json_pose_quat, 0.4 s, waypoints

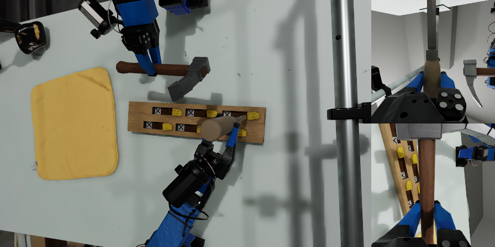R -1 -115 218, -1 74 -68, 15 67 73, 17. L -147 -7 201, -44 -90 3, 90 -44 2, 29. Camera -273 -21 699, 38 2 -93, -92 -3 -38
{"right": {"position": [-0.001, -0.115, 0.218], "rotation": [0.038, -0.068, -0.913, -0.401], "gripper": 0.017}, "left": {"position": [-0.147, -0.007, 0.201], "rotation": [0.386, 0.594, 0.365, -0.604], "gripper": 0.029}}

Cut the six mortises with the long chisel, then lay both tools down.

{"right": {"position": [0.001, -0.130, 0.154], "rotation": [0.021, -0.055, -0.957, -0.285], "gripper": 0.000}, "left": {"position": [-0.141, -0.001, 0.223], "rotation": [0.389, 0.648, 0.356, -0.549], "gripper": 0.000}}
